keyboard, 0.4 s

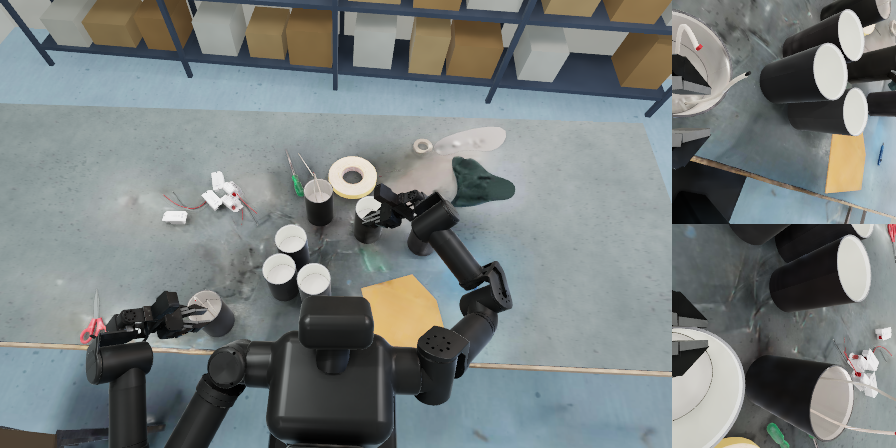R 107 1124 637, -70 71 9, 13 0 99, 11. L -378 1075 298, 65 71 28, 39 1 -92, 29. Camera 1281, 0 87 49, 100 0 0

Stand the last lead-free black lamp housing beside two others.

R> a8 r9 s10 q3 x11
